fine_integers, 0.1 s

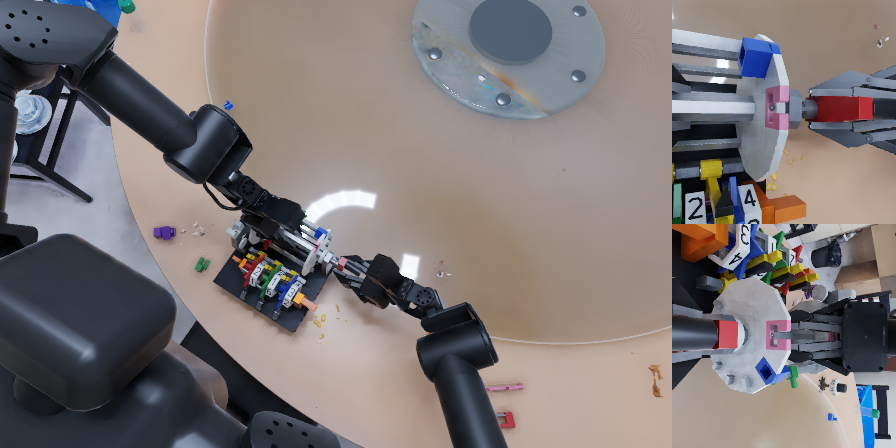R 324 -143 138, -1 87 -50, 100 0 -1, 24. L 323 -8 132, 0 -50 -86, -100 0 0, 20. Camera 162 -221 1010, 26 16 -95, 52 -85 0
32394,-14279,13776,-15832,-15796,-9040,2400,32343,-800,13239,19257,-19237,5226,2008

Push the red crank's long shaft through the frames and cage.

32378,-14304,13759,-15830,-15793,-9039,3927,32346,-801,13239,19245,-19256,5210,0
